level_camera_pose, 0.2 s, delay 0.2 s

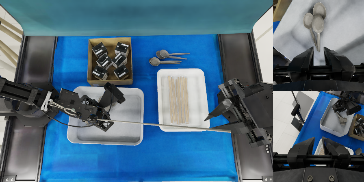R 190 458 40, -67 69 -27, -37 0 93, 20. L -166 725 105, -10 98 15, 71 18 -68, 26. Camera 832, -1 96 26, 100 1 0
R548614260433569473463500593020 L459681276490598515571518432026

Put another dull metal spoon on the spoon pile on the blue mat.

L457690277490598516571518432026
